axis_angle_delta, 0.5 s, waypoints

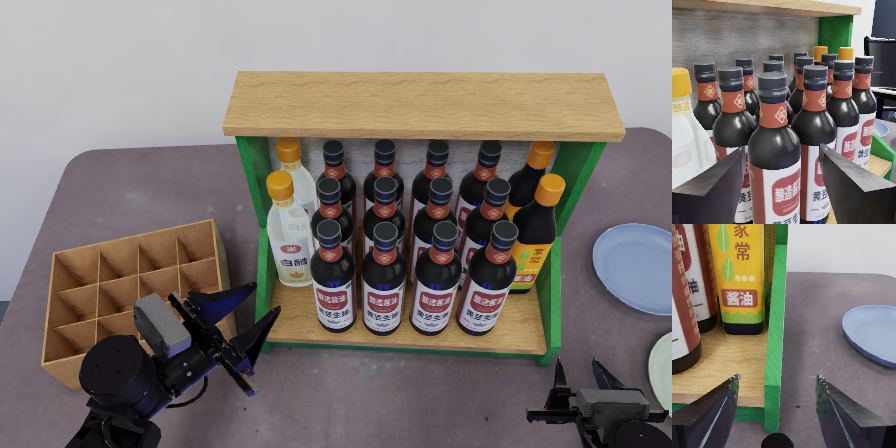R 275 -297 136, 97 -1 -26, -1 -100 0, 46. L 296 133 288, 69 -72 0, -72 -69 0, 46. Camera -21 3 871, 60 5 -80, 2 -100 -5

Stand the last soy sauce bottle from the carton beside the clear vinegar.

done
